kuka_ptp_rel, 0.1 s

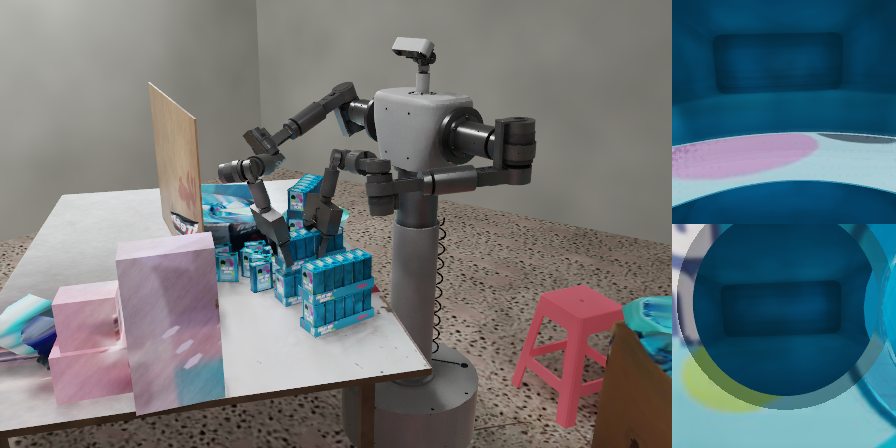R joints -23 96 37 -46 58 111 -132, 475 -88 160, -30 2 -95, 8 100 0, 87. L joints 3 111 12 -87 -74 79 -106, 367 -80 158, 22 -7 -97, -10 -99 5, 88. Camera 1334 1479 922, -53 -78 -34, -83 56 0

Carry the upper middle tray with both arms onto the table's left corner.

R: PTP_REL {A1 0.42, A2 0.37, A3 0.11, A4 0.13, A5 0.09, A6 0.36, A7 0.26}
R: GRIP(83.8)
L: PTP_REL {A1 -0.27, A2 -0.28, A3 -0.73, A4 -0.48, A5 -0.28, A6 0.66, A7 0.09}
L: GRIP(47.1)
